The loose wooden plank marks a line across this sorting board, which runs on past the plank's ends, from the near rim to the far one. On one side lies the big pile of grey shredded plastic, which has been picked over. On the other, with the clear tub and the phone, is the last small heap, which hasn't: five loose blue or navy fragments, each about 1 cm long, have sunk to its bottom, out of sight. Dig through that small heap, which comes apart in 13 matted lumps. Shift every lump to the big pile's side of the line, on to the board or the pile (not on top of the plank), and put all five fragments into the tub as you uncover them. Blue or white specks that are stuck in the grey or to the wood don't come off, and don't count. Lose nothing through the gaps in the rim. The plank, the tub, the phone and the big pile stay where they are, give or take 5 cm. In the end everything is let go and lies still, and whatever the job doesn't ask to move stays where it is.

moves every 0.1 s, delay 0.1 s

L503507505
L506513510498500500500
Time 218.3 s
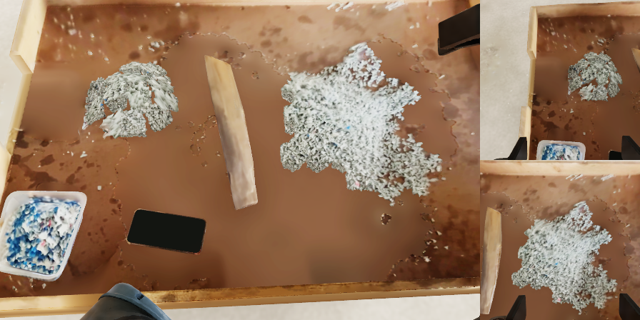C562 R574586336497587549600499508087 L420584324495587549600503506088

L513530523495499499500
L519544535492499499500
L525559547488498498500
L531570556485498498500
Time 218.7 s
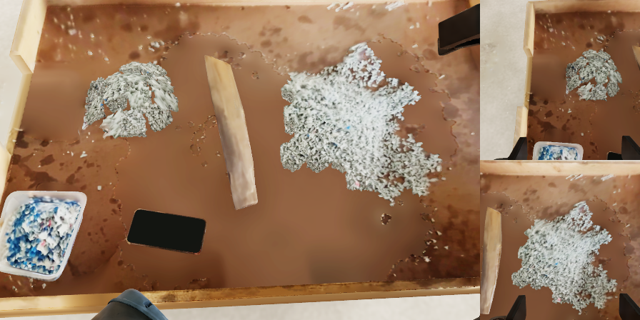C562 R574586336497587549600499508087 L422590329495589546600502507088

L534578562482498498500
L537582564479498497500
L538585566478497497500
L539584567477497497500
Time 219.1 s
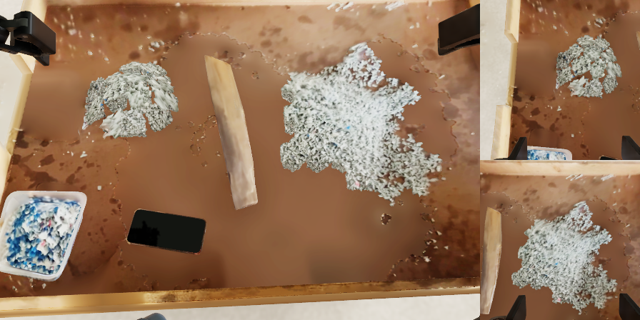C562 R574586336497587549600499508087 L430608343497595532600501508088

L539585567478497498500
L539585567478497498500
L537581564481498498500
L535578561483498498500
